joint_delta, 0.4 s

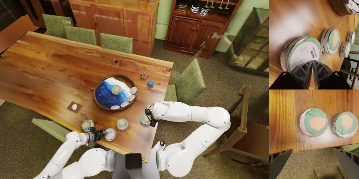R joints 38 -40 -48 -129 95 56 -5, 344 -145 129, 19 5 -98, 91 -39 15, 81. L joints -14 30 48 -123 -127 41 7, 255 230 63, 38 -61 -70, 36 -60 72, 0. Camera -117 -8 1259, 56 1 -83, -1 -100 -2

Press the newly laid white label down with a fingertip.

L504428528531507471477500
